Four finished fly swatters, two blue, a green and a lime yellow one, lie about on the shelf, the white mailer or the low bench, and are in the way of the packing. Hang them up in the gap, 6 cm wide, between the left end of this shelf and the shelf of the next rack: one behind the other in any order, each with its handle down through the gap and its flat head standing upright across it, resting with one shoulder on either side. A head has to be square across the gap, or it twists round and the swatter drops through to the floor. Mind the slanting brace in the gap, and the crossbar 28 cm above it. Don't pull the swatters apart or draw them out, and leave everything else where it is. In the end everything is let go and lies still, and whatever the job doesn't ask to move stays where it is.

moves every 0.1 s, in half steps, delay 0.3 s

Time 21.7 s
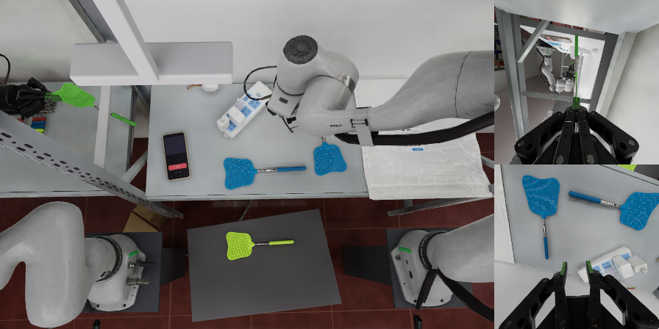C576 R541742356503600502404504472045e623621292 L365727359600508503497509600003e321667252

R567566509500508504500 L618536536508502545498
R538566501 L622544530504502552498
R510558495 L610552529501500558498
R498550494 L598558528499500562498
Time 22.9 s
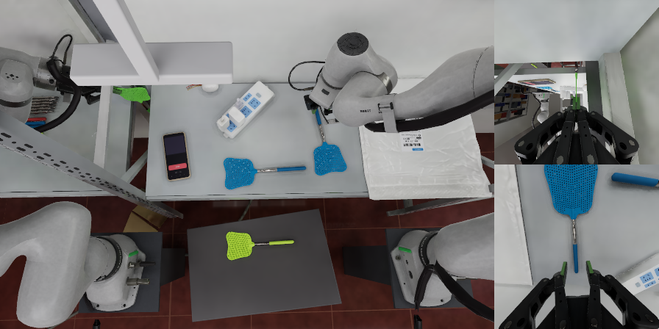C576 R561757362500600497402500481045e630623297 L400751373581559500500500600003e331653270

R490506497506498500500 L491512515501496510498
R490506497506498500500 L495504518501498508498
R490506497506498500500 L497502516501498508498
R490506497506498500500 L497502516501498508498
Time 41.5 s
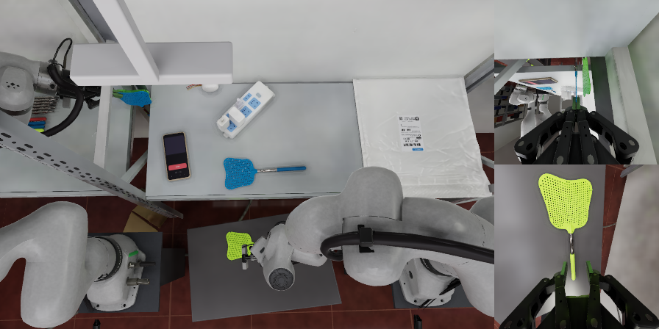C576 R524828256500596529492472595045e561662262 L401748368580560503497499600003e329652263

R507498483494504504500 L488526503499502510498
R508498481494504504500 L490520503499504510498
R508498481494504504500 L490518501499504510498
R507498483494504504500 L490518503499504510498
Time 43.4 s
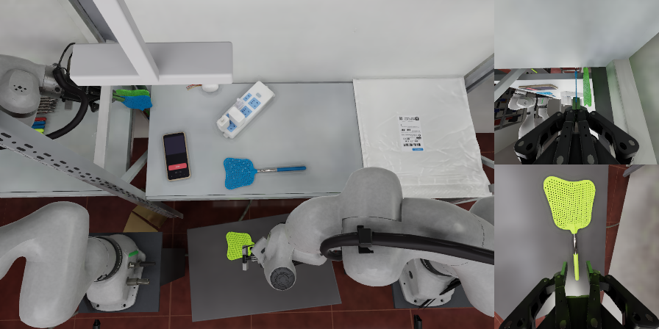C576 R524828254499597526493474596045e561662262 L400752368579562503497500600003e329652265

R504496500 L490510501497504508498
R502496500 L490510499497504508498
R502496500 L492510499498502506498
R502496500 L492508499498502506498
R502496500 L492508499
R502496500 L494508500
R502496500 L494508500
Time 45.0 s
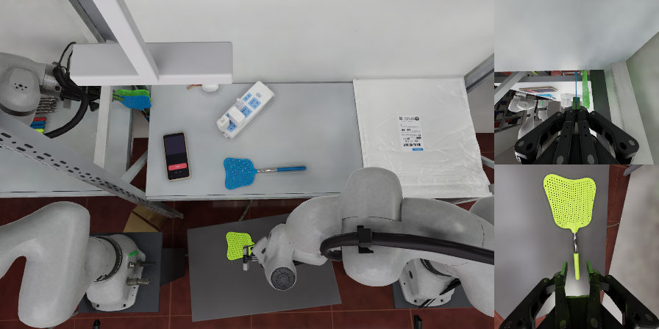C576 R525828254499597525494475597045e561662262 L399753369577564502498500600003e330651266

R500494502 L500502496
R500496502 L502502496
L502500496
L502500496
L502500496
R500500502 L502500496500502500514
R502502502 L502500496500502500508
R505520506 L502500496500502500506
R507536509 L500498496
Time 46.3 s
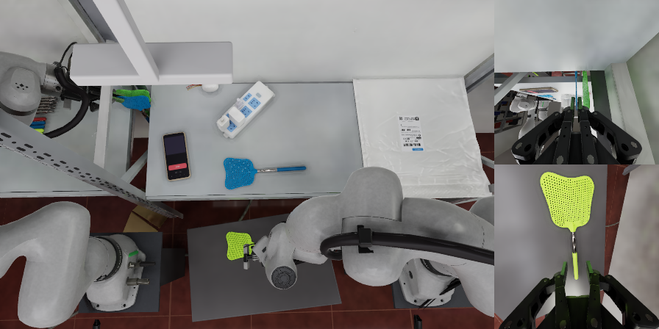C576 R527830256500597526494474596045e560664262 L399754369576565502498500600010e331650266

R486550501 L443448485
R482538497 L437436481
R484528497 L442434473
R484524497 L448436468
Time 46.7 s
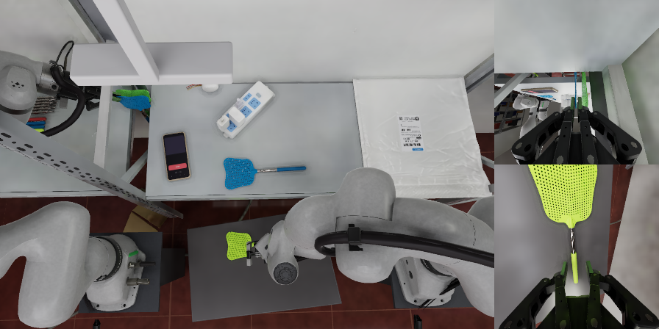C576 R528836257500597526494474597045e559668263 L393751369575566502498500600010e331648264

R486522495 L466450471500502494500
R488522495 L482462478502502494500
R490522495 L495472486503502492500
R490522495 L505476490503502492500
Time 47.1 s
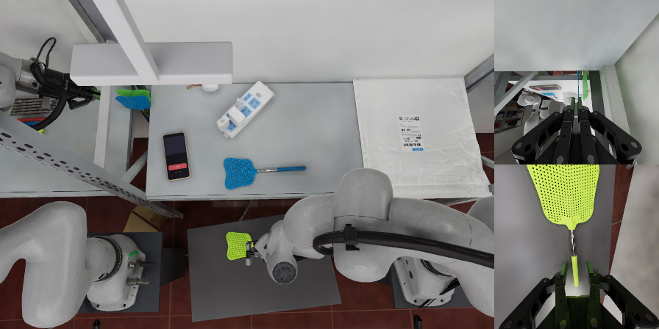C576 R527837257500597526494474597045e559669263 L385745366575567502497501600010e331646259

R490522495 L507478491503504492500
R490522495 L507478491503504492500
R490522495 L507478491503502492500
R490520497 L507478493503502492500
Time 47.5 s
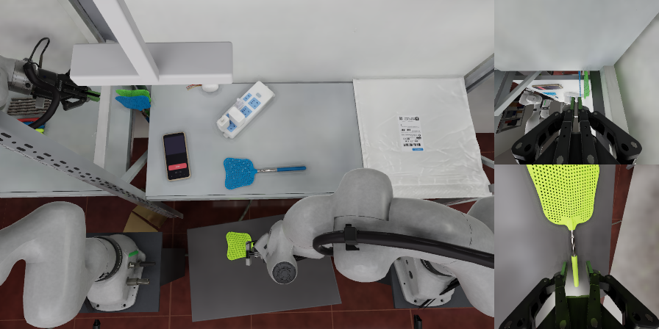C576 R527837257500597526494475597045e559670263 L384744365574567501497501600010e331645258

R492516497 L507478493503502492500
R494510498 L507478493503502492500
R496504500 L507478493503502492500
L507478493503502492500
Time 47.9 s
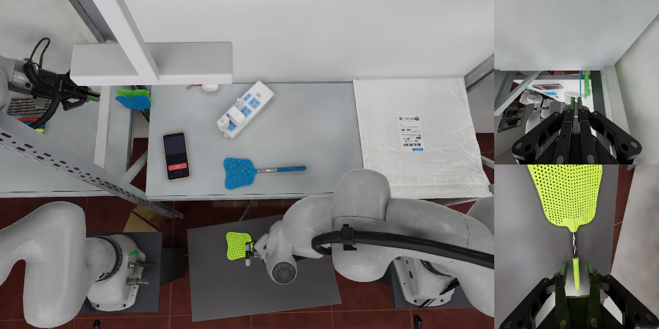C576 R527839257499597525494475597045e558672263 L384744365575567501497501600010e331645257

L504482494502502494500
L500488494
L500494496
L500498496
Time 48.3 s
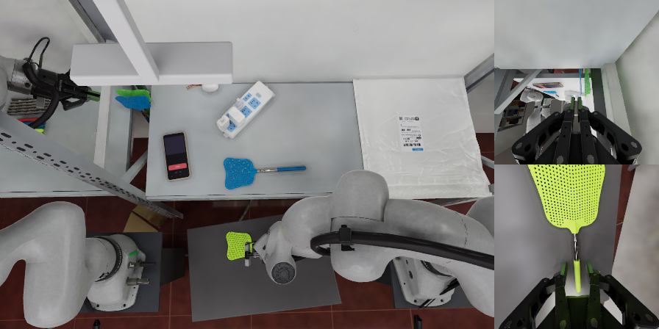C576 R526840256499597525494475597045e558672263 L385742365576565501498501600010e331645257

L502498496
L502498498
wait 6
R500498500500498500460 L500500496500500500540
R500498500500498500460 L500500496500500498540
R500498500500498500460 L502498494498498498540
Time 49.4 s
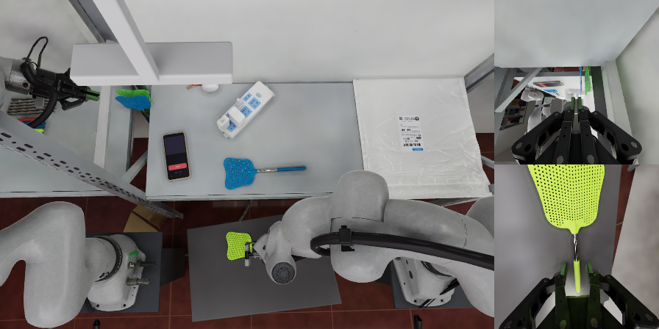C576 R526840257499597525494475597043e558672263 L385742364577564501498500600011e331645256

R500500500500500500468 L502498494494494496536
R500500500500500500478 L505494488489490491527
R500498500500500500488 L507492485483486487518
R500496500502500500488 L508490479477482484509
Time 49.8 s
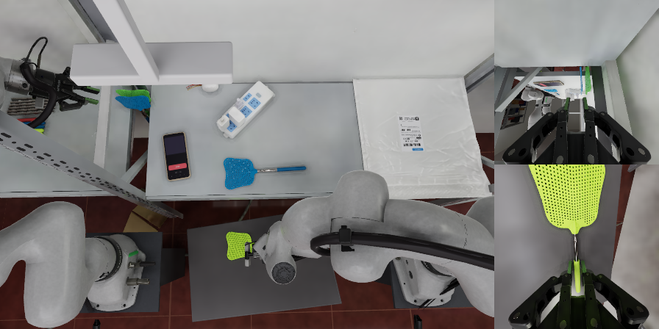C576 R526840256499597525493475597012e558672263 L385741364577563501498501600041e331645256

R500492500502500500488 L508490477471480482500
R500476500 L510490475468478479500
R498460502 L510490475466478477500
R494426504502502500490 L510492475464478477500
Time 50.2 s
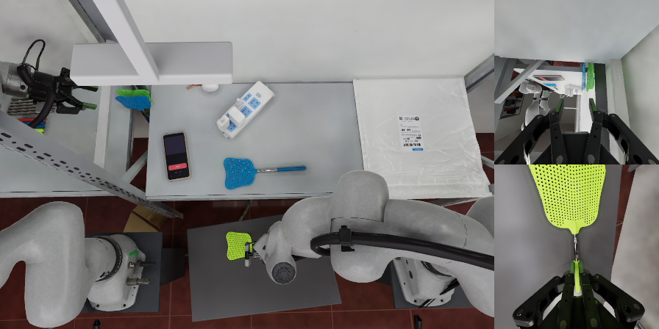C576 R526840256499597525493475597012e558672263 L386739361582557501491510599059e331645254

R494396505502506500490 L510492473464480475500
R492358505504510498490 L512492473462480475500
R489332507504512496490 L512492475462482475500
R487310513508514495490 L512492475462482475500
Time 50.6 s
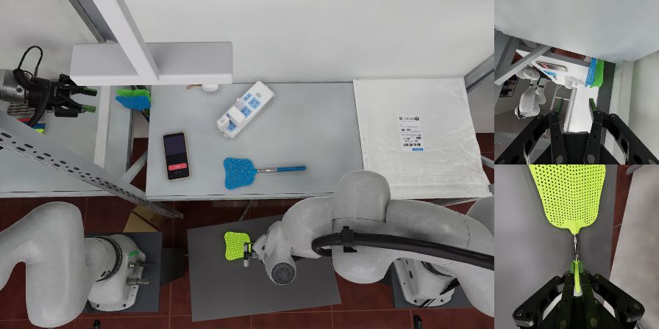C576 R523835257497597526494474596012e559667262 L387736357588548501484527595059e330645251

R488296519511516493490 L512492477460484475500
R490290523511518493490 L512490475460484475500
R494288526511518493490 L512490475460486473500
R494290526513518493490 L512490475460486473500
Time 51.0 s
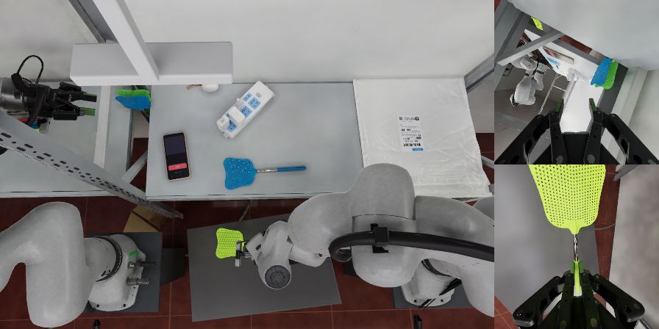C576 R516813256497596527504473596012e566651262 L389733353593537501481545587059e330645249

R496294526513518491490 L510490475458488473500
R492304529513520491490 L512490477458490473500
R489312533511520493490 L512490477458490473500
R478334550511524493490 L512490477458492473500
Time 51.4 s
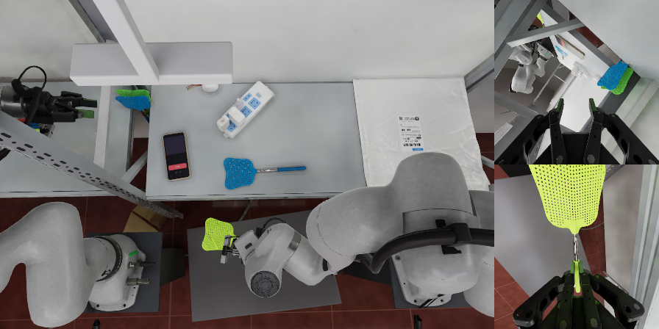C576 R507783259498595532516469594012e578633261 L390730349597526502482563576059e329646248

R465354565512526495490 L512490475458492473500
R449384588512530495490 L518492477458494473500
R436410601512534497490 L526492478460496475500
R424438620512538497490 L545494484466498477500
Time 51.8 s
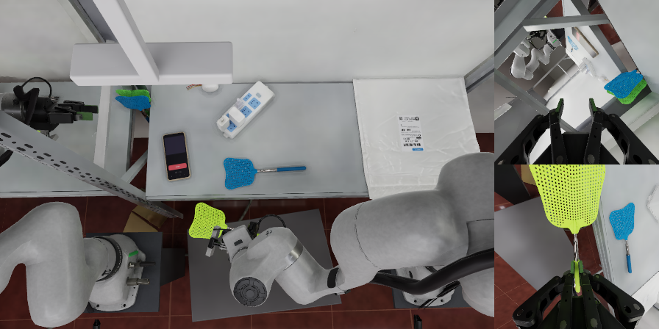C576 R499755267501592540531461587012e589622258 L392727344599513502489579560059e329647247

R413460633514542499490 L561496487471498482500
R403478639514546501490 L585500493477498486500
R394488642516546503490 L602506498483498491500
R395492636518544503490 L616510505488498495500
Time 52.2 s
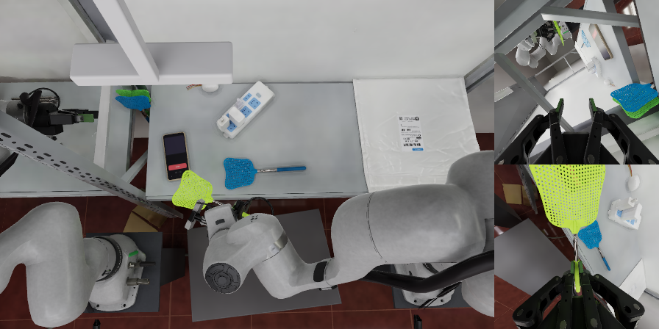C576 R489742283505588547545456578012e588624259 L396725341600504502496587549059e328648246

R395492630520540506490 L624512510490498499500
R409494611518536503490 L615512513492498501500
R420496594516530503490 L607512513
R440498569510524501490 L589512511
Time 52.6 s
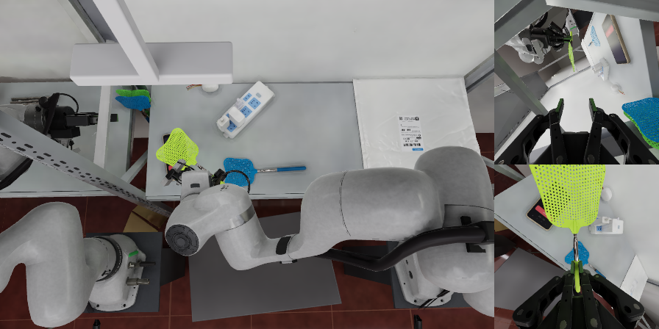C576 R474738305510584553564454561012e578634264 L411724340600499501500590544059e328648248

R458502551508518499490 L575512512
R475504530504512494490 L557512511
R491506517502508494490 L543512512
R499506508501506492490 L529510512
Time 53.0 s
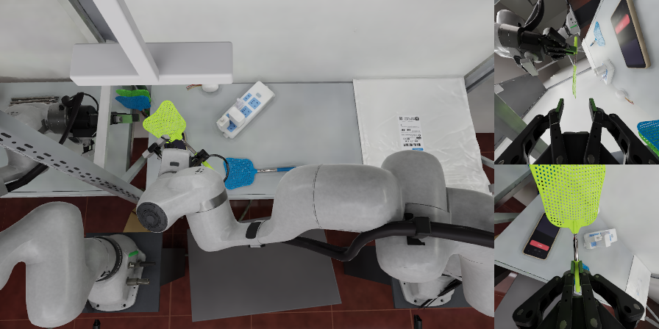C576 R463736318513580558573453549012e569646265 L426725340600500501500591542059e329648252

R506506504499504492490 L521510514
R510504505499504492490 L517510513
R514506505499504492490 L515510513
R516506503499504492490 L515510511
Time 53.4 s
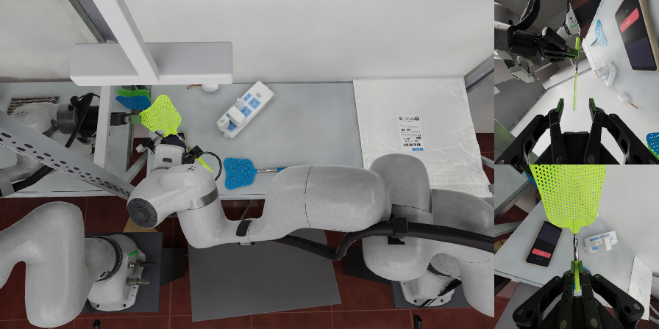C576 R461736319513580559575453547012e566650265 L429725340600500501500591542059e328649253

R516506503497504492490 L513510511
R516506503497502490490 L513510511
R516506503497502490490 L513510513
R516508503497502490490 L513510513
R516508501497502490490 L513510513
R516508501497502490490 L513510513
R516508501497502490490 L513510513
R516508501497502490490 L513508509
R514508501497502492490 L509504507
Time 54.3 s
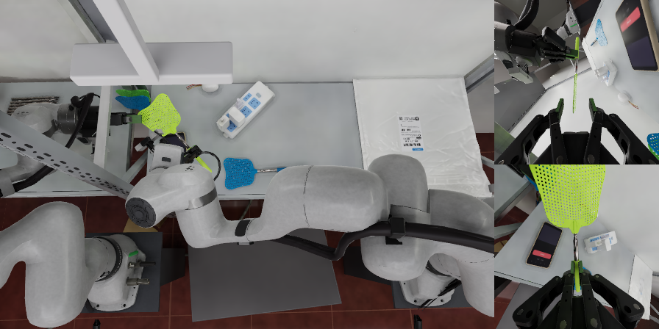C576 R461736319513580559575453547012e566651265 L429725340600500501499591542059e328649253

R510506501497500492490 L504502502
R506506498496500494490
R504502498496498496490
R504502498496498496490 L498504500
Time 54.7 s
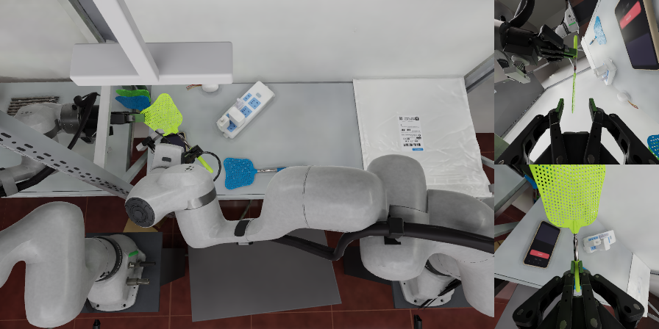C576 R462736320516579559575452545012e566651265 L431726342600500502499591543059e327651254

R504502498496498496490 L498504500
R504502498496498496490
R504502498496498496490
R504502498496498496490
R504502498496498496490
R504502498
R504502496
R502502496
